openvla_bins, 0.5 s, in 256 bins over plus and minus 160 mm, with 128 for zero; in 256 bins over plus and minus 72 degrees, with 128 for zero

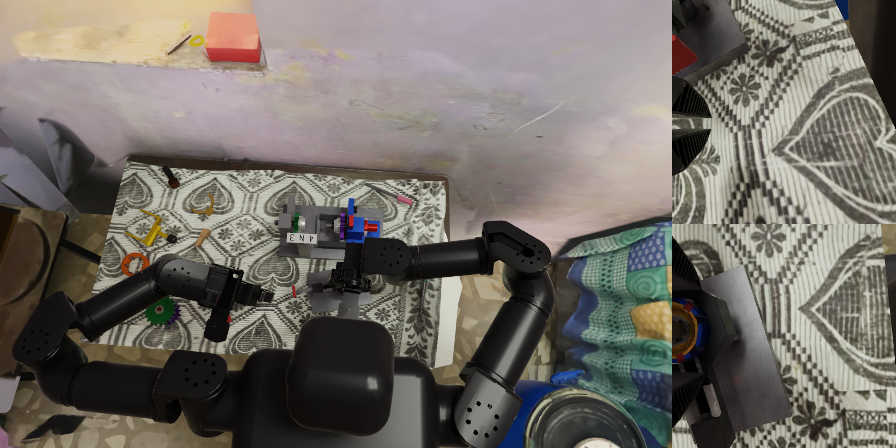R 36 169 1163, -1 33 94, -99 -13 3, 64. L -186 196 1167, 40 24 89, -87 -22 45, 8. Camera 1243, 1 -32 -95

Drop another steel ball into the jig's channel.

128 128 128 129 110 73 173 37 120 127 122 96 133 70
